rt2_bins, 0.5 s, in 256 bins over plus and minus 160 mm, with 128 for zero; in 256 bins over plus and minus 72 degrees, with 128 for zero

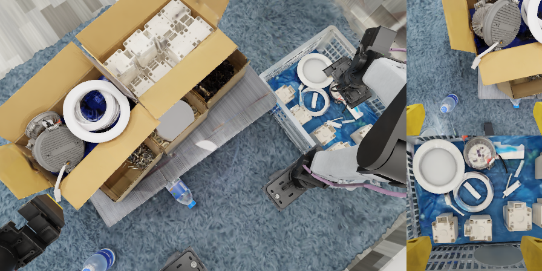R 126 -499 271, 0 -33 -94, -100 8 -3, 79. L 276 275 560, 47 1 -88, -1 -100 -2, 94. Camera 148 -3 996, 15 -11 -98, -61 -79 0

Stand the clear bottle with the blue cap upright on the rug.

0 128 128 129 129 128 128 40 128 128 128 128 128 128 0
